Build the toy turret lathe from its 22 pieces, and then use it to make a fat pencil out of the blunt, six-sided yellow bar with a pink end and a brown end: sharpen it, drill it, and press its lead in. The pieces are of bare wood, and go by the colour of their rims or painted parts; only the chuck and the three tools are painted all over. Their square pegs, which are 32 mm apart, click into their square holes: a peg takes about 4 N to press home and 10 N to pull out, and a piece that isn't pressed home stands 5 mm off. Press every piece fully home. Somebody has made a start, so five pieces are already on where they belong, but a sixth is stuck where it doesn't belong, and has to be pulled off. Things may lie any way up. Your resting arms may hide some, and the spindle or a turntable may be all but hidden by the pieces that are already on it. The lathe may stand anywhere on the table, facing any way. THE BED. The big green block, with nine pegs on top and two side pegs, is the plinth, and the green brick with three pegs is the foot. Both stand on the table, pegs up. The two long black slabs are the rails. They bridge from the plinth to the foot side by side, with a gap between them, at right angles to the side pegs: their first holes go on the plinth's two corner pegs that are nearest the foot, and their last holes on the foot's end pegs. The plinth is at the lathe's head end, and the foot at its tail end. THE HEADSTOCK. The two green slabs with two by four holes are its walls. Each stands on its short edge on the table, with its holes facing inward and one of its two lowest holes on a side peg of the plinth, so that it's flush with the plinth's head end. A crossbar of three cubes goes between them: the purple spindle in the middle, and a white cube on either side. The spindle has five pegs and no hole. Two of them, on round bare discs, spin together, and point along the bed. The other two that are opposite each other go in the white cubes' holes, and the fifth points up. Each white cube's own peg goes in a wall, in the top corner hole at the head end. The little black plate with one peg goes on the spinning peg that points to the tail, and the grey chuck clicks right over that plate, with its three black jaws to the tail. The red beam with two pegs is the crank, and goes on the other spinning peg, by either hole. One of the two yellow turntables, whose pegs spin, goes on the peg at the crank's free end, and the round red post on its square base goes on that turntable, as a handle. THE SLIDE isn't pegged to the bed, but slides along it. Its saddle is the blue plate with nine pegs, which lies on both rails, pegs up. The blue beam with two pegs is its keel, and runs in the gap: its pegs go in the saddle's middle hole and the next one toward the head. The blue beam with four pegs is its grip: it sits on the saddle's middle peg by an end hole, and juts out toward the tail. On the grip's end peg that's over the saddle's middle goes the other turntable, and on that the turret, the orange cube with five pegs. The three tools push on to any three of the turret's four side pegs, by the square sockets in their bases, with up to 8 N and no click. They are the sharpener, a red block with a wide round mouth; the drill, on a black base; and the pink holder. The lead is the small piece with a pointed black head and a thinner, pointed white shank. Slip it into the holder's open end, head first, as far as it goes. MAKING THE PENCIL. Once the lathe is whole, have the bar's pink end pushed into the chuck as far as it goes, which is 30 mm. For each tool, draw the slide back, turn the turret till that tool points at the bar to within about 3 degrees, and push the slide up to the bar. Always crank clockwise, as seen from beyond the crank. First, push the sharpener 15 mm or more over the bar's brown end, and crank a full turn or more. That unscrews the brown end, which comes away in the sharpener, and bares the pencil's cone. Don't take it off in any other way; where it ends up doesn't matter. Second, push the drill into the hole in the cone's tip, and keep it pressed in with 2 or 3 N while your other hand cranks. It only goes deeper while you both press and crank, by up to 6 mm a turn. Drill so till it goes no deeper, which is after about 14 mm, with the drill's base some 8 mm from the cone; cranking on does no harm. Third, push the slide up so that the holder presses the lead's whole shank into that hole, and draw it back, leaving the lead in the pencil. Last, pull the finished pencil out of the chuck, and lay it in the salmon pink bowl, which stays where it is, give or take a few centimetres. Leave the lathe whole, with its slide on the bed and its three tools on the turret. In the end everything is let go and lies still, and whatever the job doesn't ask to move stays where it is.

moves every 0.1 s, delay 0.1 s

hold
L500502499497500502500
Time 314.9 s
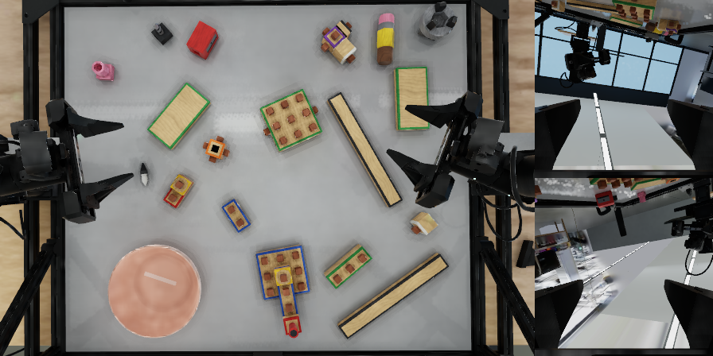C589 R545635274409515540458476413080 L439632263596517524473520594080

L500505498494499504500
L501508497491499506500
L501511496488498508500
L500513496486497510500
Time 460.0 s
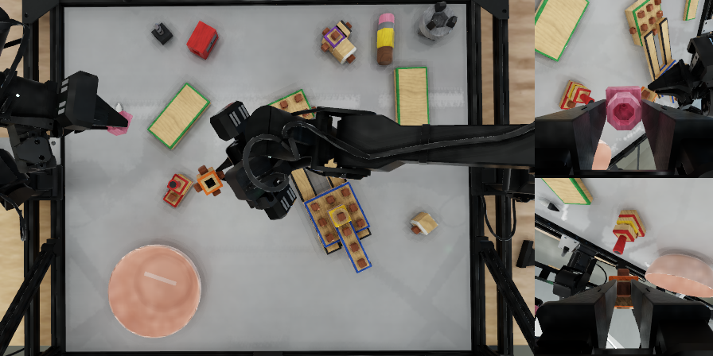C589 R473643254425562477550532420013 L441624270567573487574433500030

R501491497503494503490 L511492492501507493490
R502492497503494503490 L511492491501507493490
R501495499502497502490 L508495495501505496490
R502495498502497502490 L508496495501505496490
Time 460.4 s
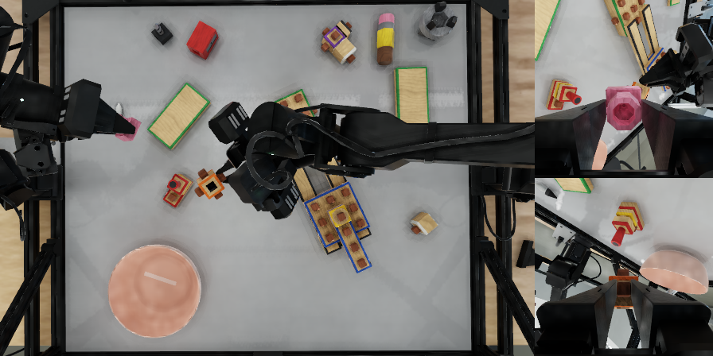C589 R474641253424559473555537425013 L445621268571568481567427492030

R502495498502496502490 L511496493501506495490
R502493498502495503490 L513496492501507494490
R501493498503495503490 L512497492500507495490
R501494498502496502490 L510497493500505496490
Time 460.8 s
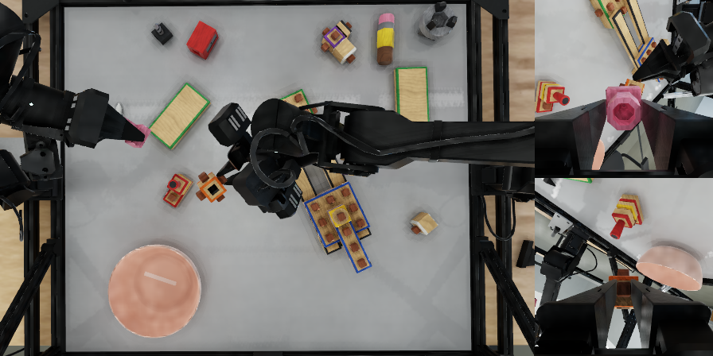C589 R474639252424558470558540429013 L449620265574563476562423486030

R501494500502496502490 L511499493500505496490
R501494499502496502490 L512500493501505496490
R501493499502497502490 L513501492501505496490
R500494499502497502490 L513501492501505496490
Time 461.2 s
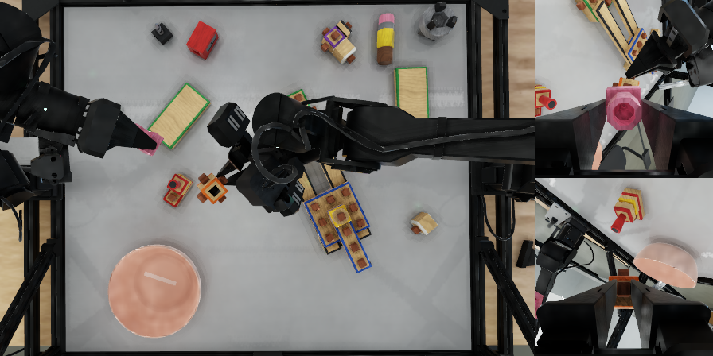C589 R475637252424557468561544434013 L454620262575560472556420480030

R500493500502497502490 L513501492500505496490
R500494500502497502490 L512501493500505496490
R501496500501498502490 L508501495500504497490
R500496500500498501490 L506502495
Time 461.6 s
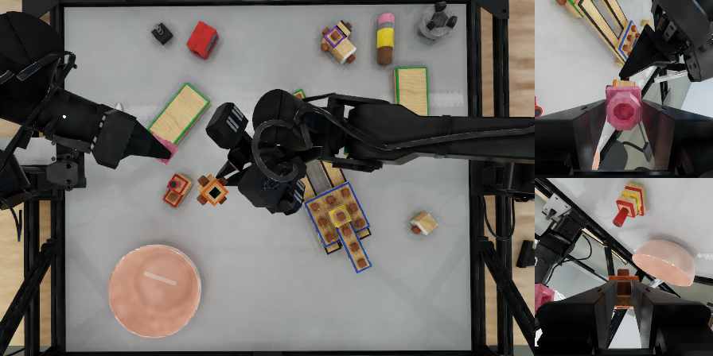C589 R475635251424556466562547437013 L458620260576556467551417477030

R500497500501498501490 L506503494500501499490
R499496500 L507503494500502499490
R499497501501499501490 L506503495
R499496501 L506502495500501499490
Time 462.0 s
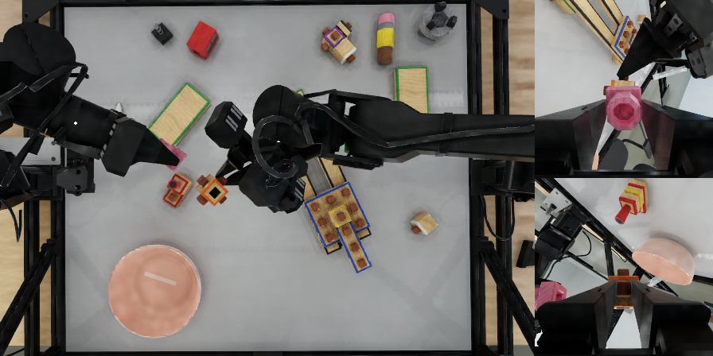C589 R475634252424555465563548439013 L461621258576555465549417476030

R500498500500499501490 L505502495
R500498500 L504502496500501499490
R500498500501498501490 L504502497
R500497501 L504502497
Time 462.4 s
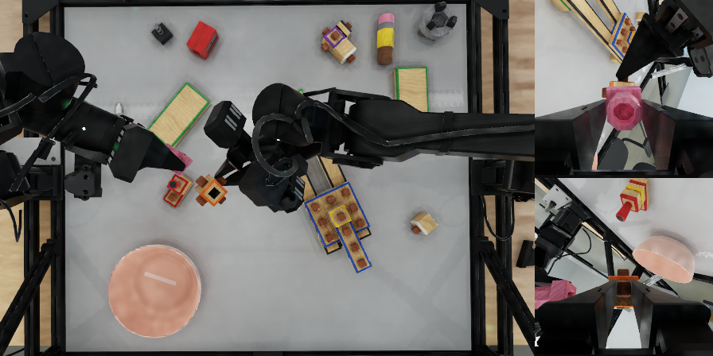C589 R475633252424554464563548440013 L463622256576554464548416475030

R500497500 L503502497500501499490
R499498500 L503502497
R499498500 L503501497
R499497500500499501490 L504501497500501499490
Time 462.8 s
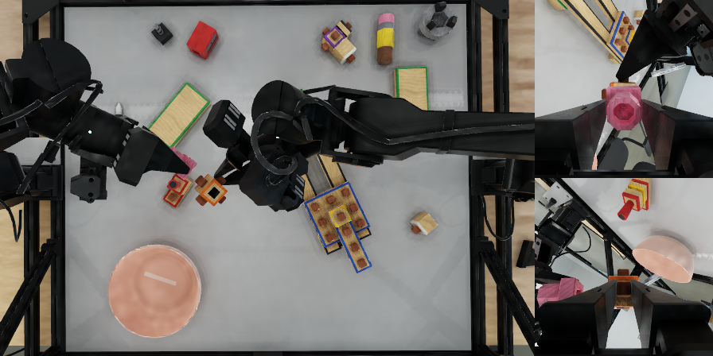C589 R474632252424554464564549441013 L464623255576554464547416474030

R500497501 L504502497
R500498500501499501490 L503502497
L503502497
R500498501 L503501497500501499490
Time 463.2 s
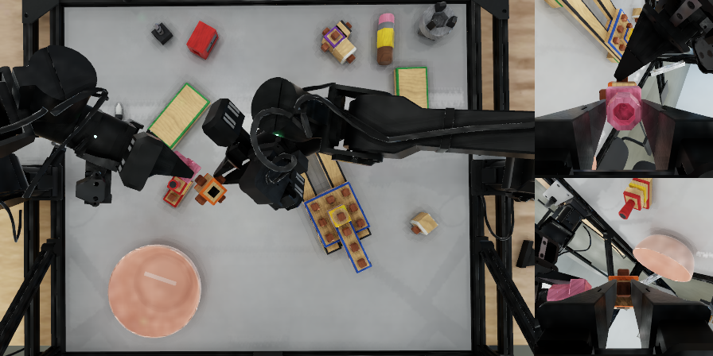C589 R474632252424554463564550442013 L465624254576553463546415474030

R500497501 L503502497
R500497501500499501490 L502501498
hold
hold
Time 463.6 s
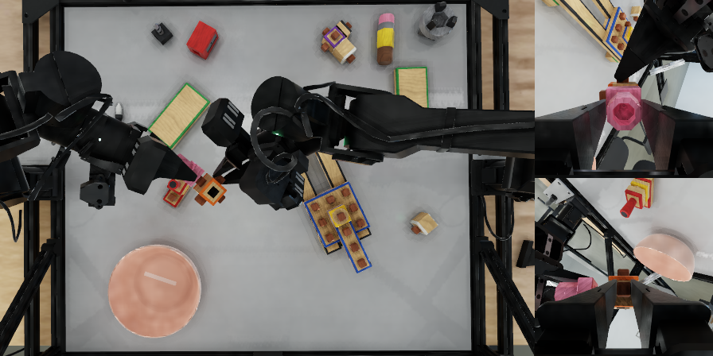C589 R474631252424553463564550442013 L466624253576552462545415474030

hold
hold
L501500500500503500490
L501500499500505500490
L501501498500504500490
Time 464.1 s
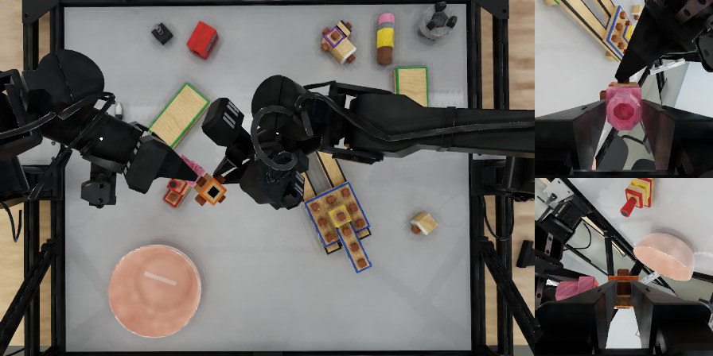C589 R474631252424553463564550442013 L466624253575552460545415472030

L501501498
L501500498
L502501498
L502502498
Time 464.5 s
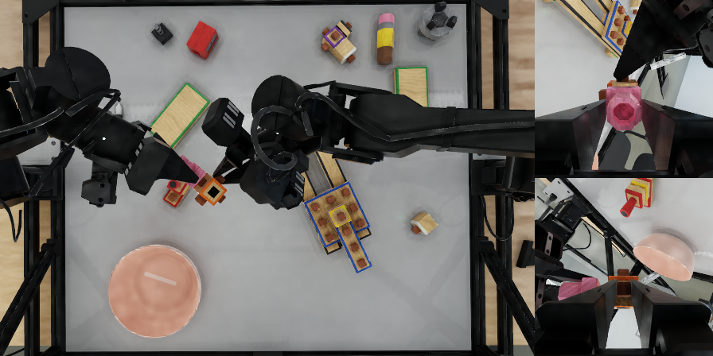C589 R474631252424553463564550442013 L467625252575552459544415472030

L502502498
L501502498
hold
hold
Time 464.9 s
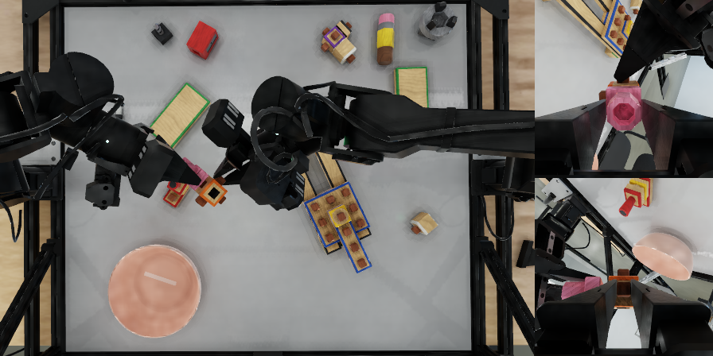C589 R474631252424553462564550442013 L467625252575552459544415472030

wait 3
L500500498
hold
L500500499
L500500499502502497490
L499500499505504494490
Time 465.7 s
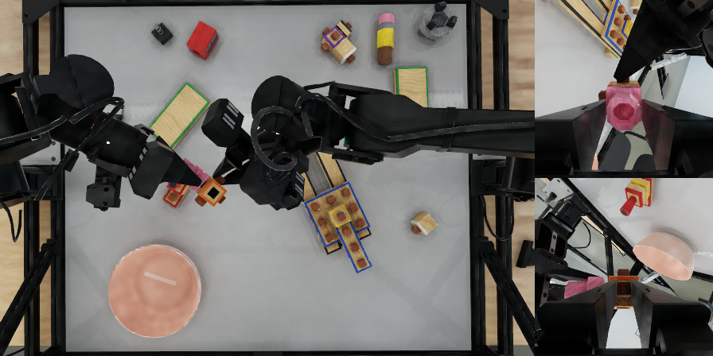C589 R474631252424553462564551442013 L467625251575552459543415471030

L499501499501501498490
L499501500496497504490
L500500500493495507490
L501501501493494507490
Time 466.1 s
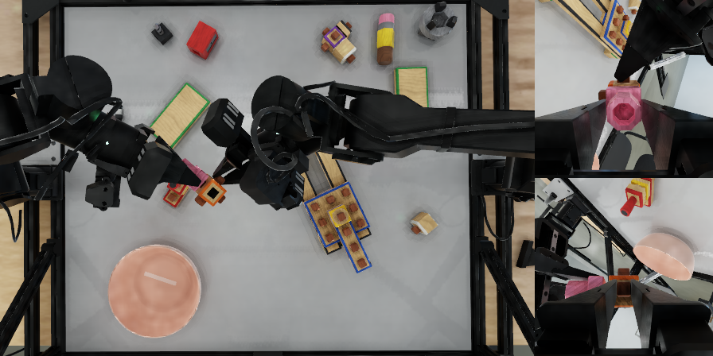C589 R474631252424553462564551442013 L467625251575552459545415473030

L501500501499499501490
L501500500504503496490
L501500500507506494490
L501498499507506493490
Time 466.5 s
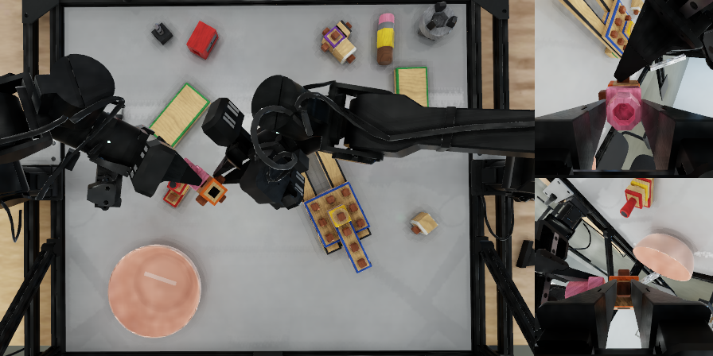C589 R474631252424554463564550442013 L468626251575552459543415471030

L500498499501501499490
L499499498496497504490
L500498499496496503490
L500500500
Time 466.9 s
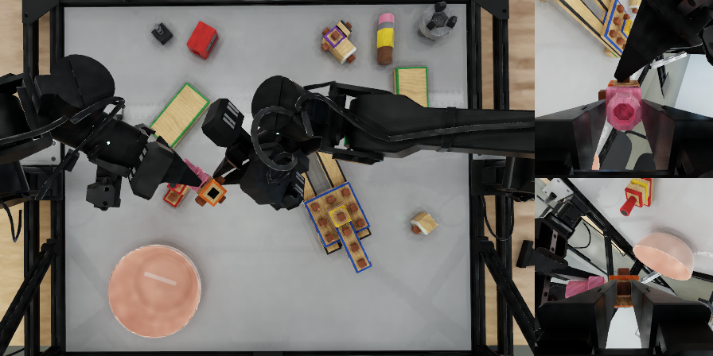C589 R474631252424553462564551442013 L467626251575552459544415473030

hold
hold
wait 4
L500501499498500498490
L501503497496499496490
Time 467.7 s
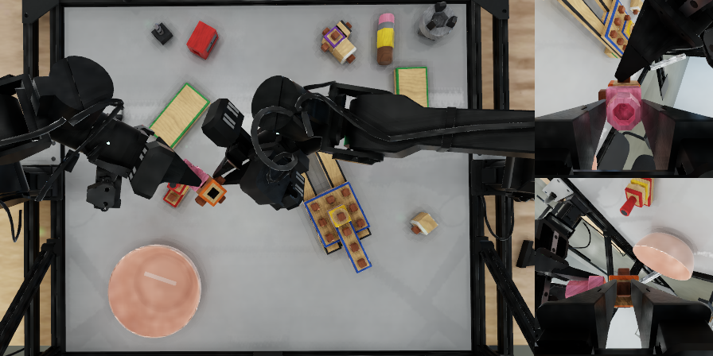C589 R474631252424553462564550442013 L467626251576551459543414473030

L501504496497502499490
L502502497499505503490
L503501497503503505490
L503503496505499505490
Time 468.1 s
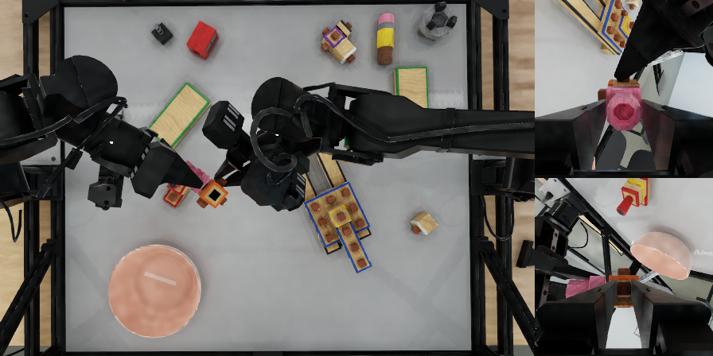C589 R475632251425554461565550443013 L468626250573551456543414472030

R499499501 L502502497503498503490
R498498502 L502502497501497500490
R498497503 L502502497501495497490
R498497503 L501502497500496497490
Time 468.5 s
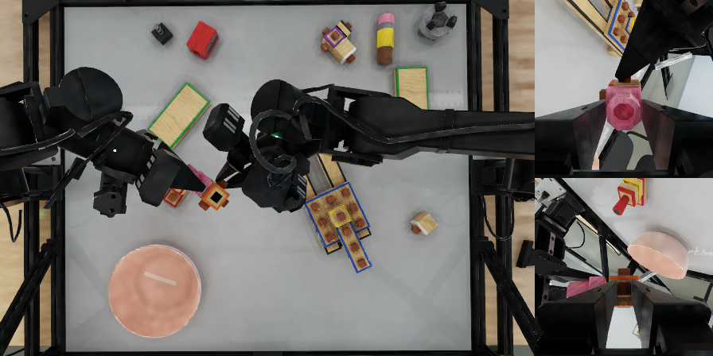C589 R475632250426554460566549443013 L469627249575554462546416471030

R498497504 L501502497497498496490
R499497503 L501503496495500495490
R499498502 L501503496496501497490
R498497503 L502502497497503500490
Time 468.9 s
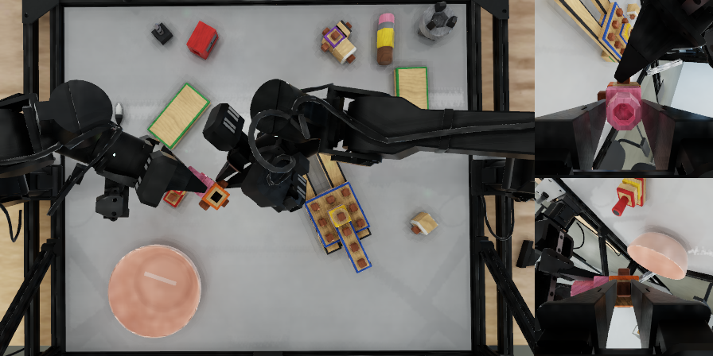C589 R475633250426555460567548443013 L469628248579548462541412476030

R498497504 L502501496496506501490
R498495504 L502501497499506504490
R498495503 L502500498503504505490
R498495504 L501500498505500504490
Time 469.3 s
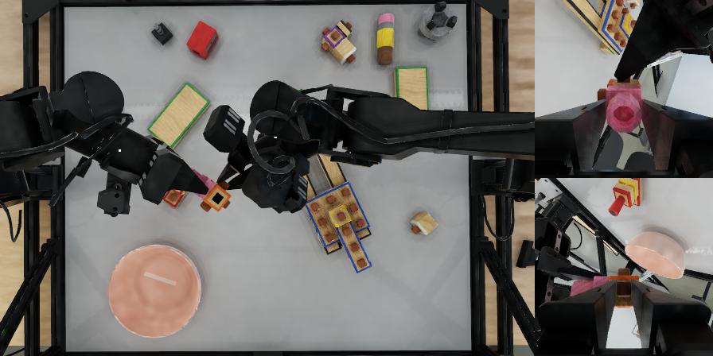C589 R476633250427555459567548444013 L469628248574551456544414474030

R498496504 L501500498505496501490
R498495505 L501501498502495498490
R497495505 L500501499499495495490
R497495504 L500501499497500497490
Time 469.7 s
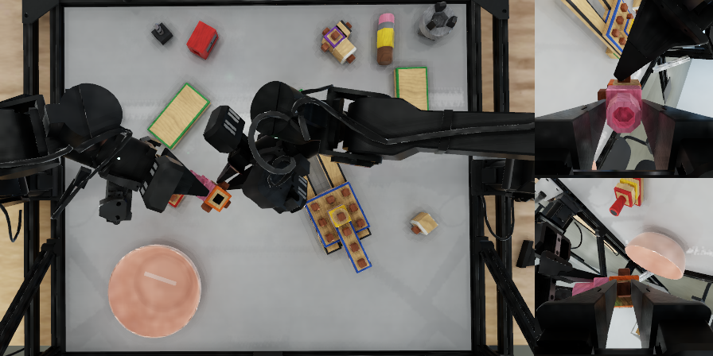C589 R476633250427555460567548444013 L469629247577551463544414474030

R498495504 L501500499497504501490
R498495504 L501499499499504501490
R498495503
R498495504
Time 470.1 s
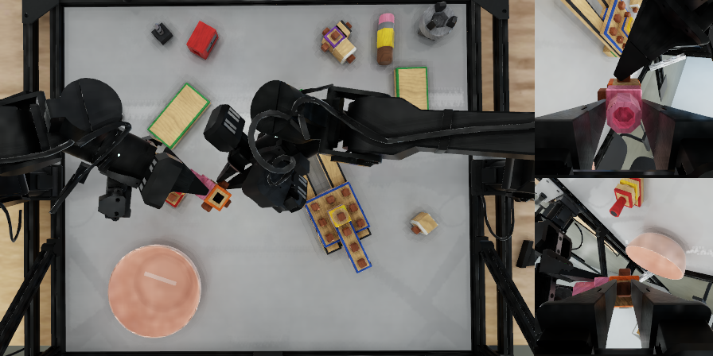C589 R476633250427555460567548443013 L469629248576551459543414474030

R497495504
R497495504
R498495504
R498495504
R498496504
R497495504
R500499500500500500490 L500500500500500500515
R502503496499499498490 L500500501500500500515
R502502496499499499490 L500501501500500500513
R502503495 L495497503
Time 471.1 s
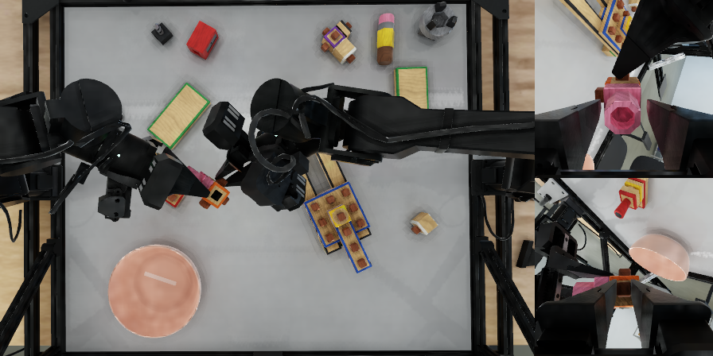C589 R475633251426555461566548443013 L469628248576550459543413474043

R501501497 L491494505
L489492506
L489492507
L489492507
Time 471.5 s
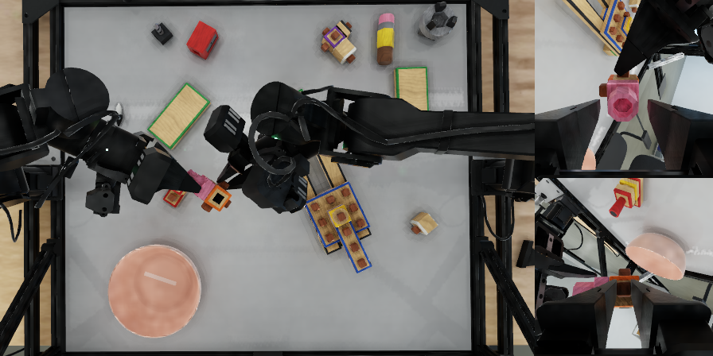C589 R476633250427555460567548443013 L465626250576550459543414474043

L493494504
L496493505502499501488
L498492507503498502488
L498491508503498502492
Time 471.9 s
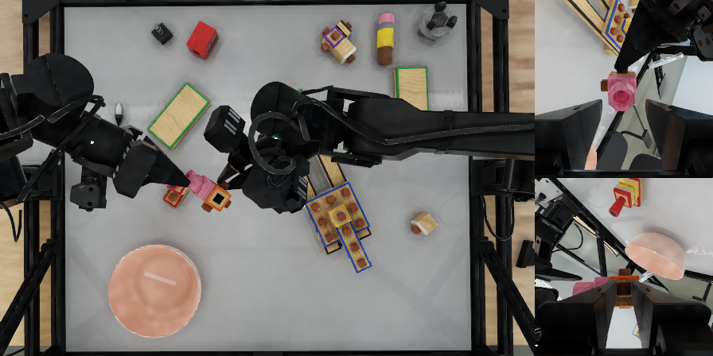C589 R476633250427555460567548443013 L463623252576553461545415472032

L499492507502499502500
L499493506502499502500
L499493506
L499495504501499501500
